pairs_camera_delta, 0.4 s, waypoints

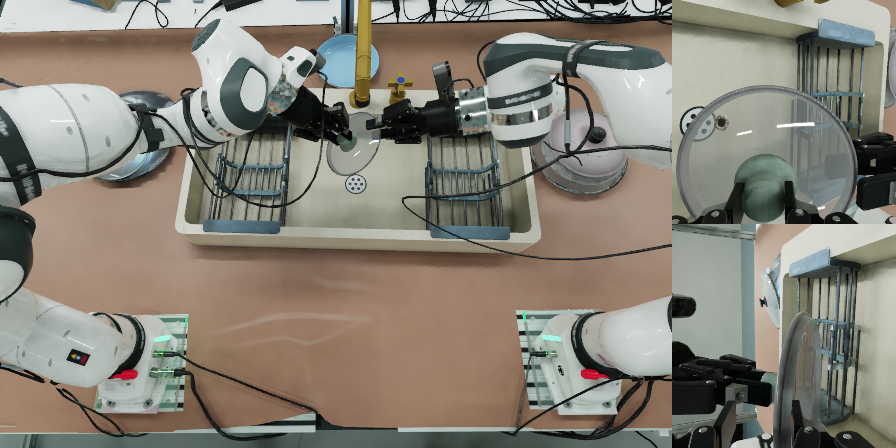R 82 -202 856, -93 9 35, 36 30 88, 43. L 13 -192 878, 63 29 72, 77 -19 -61, 32. Camera 1035, -2 -32 -95

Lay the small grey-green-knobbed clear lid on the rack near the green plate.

R: position x=+6 y=+0 z=+6 rotation rx=-0.3 ry=+0.9 rz=+0.3 grip=-1 | L: position x=+3 y=-4 z=+0 rotation rx=+0.6 ry=+0.3 rz=-0.1 grip=-31
